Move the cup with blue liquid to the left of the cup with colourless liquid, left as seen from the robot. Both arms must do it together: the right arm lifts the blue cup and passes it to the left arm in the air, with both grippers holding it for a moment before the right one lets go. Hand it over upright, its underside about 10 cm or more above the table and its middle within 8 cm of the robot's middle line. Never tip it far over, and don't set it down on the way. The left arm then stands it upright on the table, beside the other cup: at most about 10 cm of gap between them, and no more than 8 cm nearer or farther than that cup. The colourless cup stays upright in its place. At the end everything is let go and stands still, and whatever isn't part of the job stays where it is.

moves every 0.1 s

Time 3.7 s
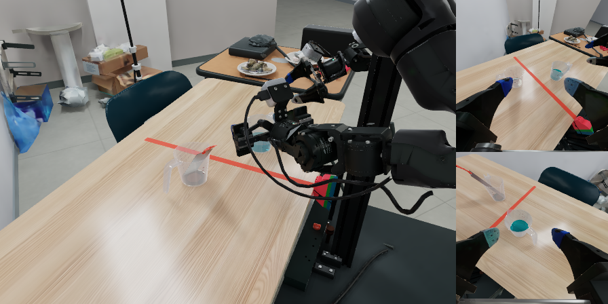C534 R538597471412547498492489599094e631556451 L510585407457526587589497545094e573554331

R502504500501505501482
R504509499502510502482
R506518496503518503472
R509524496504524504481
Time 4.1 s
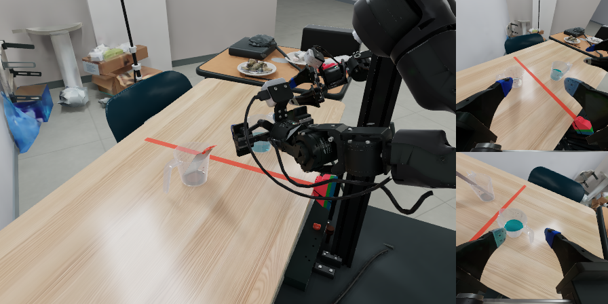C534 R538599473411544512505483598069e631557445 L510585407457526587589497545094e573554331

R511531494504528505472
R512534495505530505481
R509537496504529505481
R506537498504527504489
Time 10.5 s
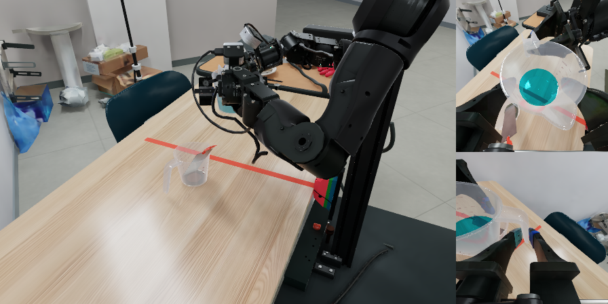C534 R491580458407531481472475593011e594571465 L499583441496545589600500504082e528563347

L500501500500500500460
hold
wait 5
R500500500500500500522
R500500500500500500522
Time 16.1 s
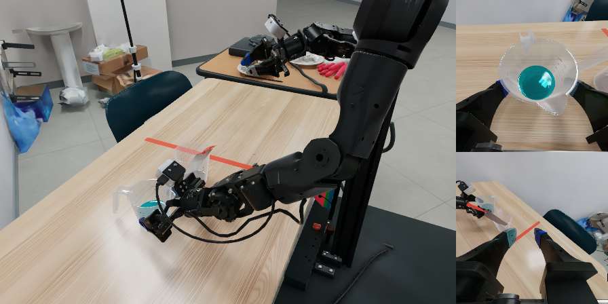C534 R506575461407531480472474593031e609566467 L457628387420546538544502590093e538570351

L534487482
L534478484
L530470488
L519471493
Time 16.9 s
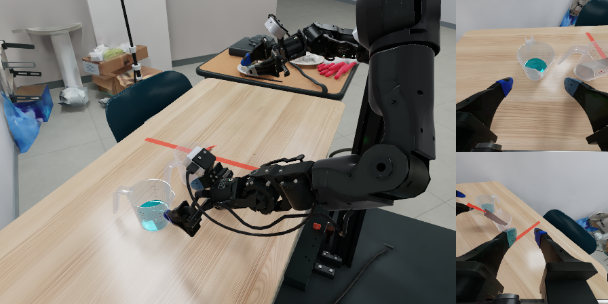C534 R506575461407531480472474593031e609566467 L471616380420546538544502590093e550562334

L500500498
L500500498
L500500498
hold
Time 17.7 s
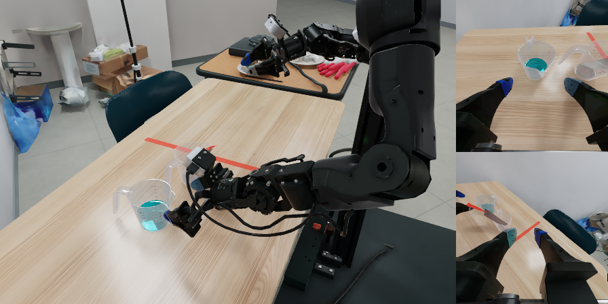C534 R506575461407531480472474593031e609566467 L471616379420546538544502590093e550562334

hold
hold
hold
hold
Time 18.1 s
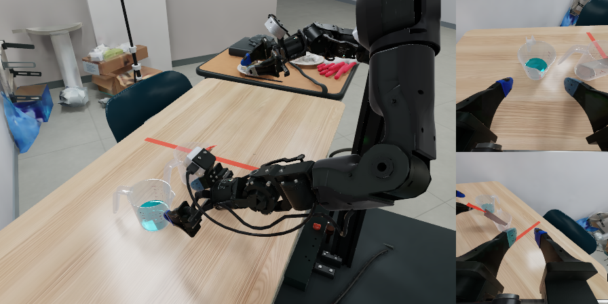C534 R506575461407531480472474593031e609566467 L471616379420546538544502590093e550562334

done
